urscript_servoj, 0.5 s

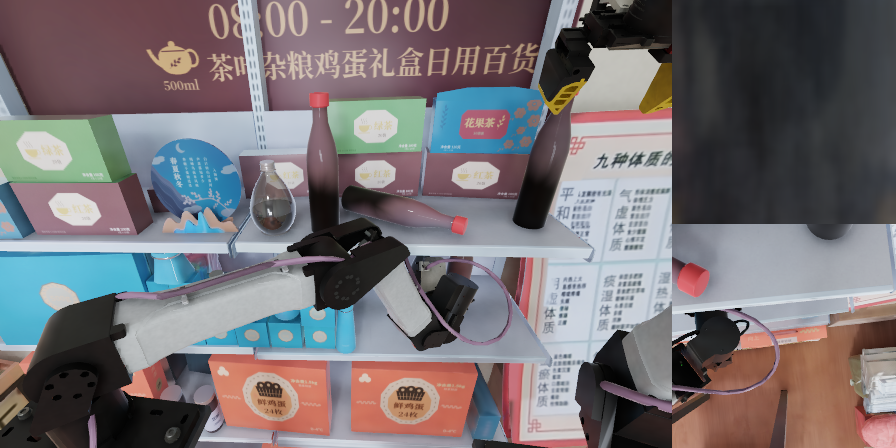R joints -14 77 96 -82 -6 -12, 278 -299 259, 46 -1 -89, -1 -100 0, 94. L joints -54 181 119 38 -58 -20, 466 -149 -182, 97 12 -22, 12 -99 -2, 60. Camera -152 -37 311, 87 13 -47, 13 -99 -3
servoj([-0.2410, 1.3518, 1.6842, -1.4354, -0.1083, -0.2087]) # right
rq_move(0) # right
servoj([-0.9377, 3.1557, 2.0700, 0.6589, -1.0182, -0.3522]) # left
rq_move(93) # left

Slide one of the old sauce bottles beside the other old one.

servoj([-0.9922, 3.1681, 2.1210, 0.8967, -0.7123, -0.1654]) # left
rq_move(203) # left
